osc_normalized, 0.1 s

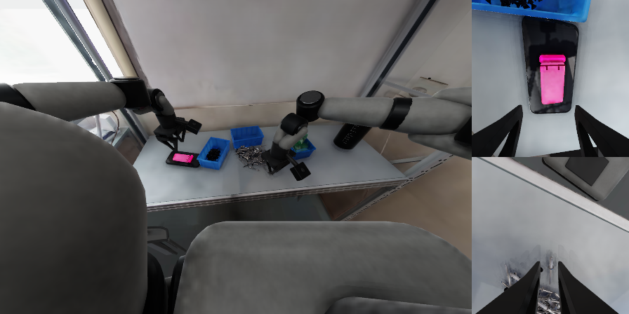R 374 -82 33, -1 -1 -100, -52 85 -1, 18. L 463 290 90, 1 0 -100, -99 16 0, 54. Base. Camera 65 61 430, 69 0 -72, 0 -100 0

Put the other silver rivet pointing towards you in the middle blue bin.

[0.004, -0.002, -0.003, 0.000, 0.000, 0.000, 0.56, 0.000, 0.000, 0.000, 0.000, 0.000, 0.000, -0.22, 0.000, 0.000, 0.000]
